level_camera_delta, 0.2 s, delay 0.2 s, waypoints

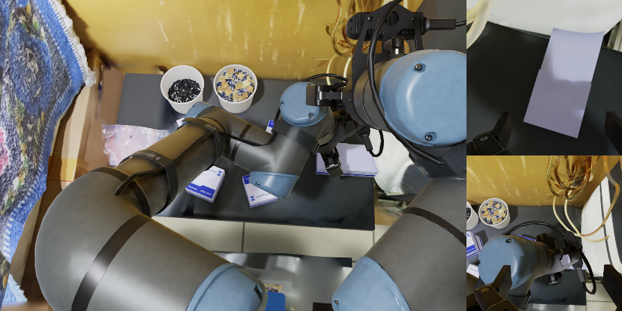R 163 586 290, 3 89 45, 100 -2 -3, 88. L 197 939 329, 33 94 7, 22 -1 -98, 87. Camera 1028, -3 95 32, 100 3 0

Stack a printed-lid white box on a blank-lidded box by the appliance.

L500474499500469500501
